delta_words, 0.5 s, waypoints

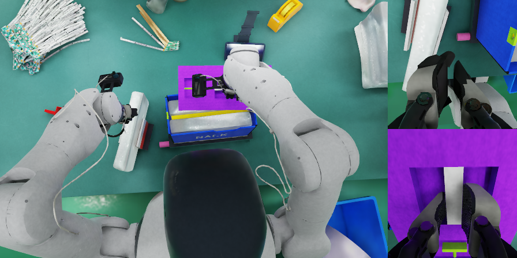R 106 1004 299, -10 99 9, -2 -9 100, 16. L -206 992 206, 13 98 16, 98 -15 10, 0. Camera 1279, 0 99 16, 100 0 0

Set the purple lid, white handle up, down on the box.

R left 43 down 4 near 63 tipnear 7 ccw 5 tipright 1 close 16 L right 0
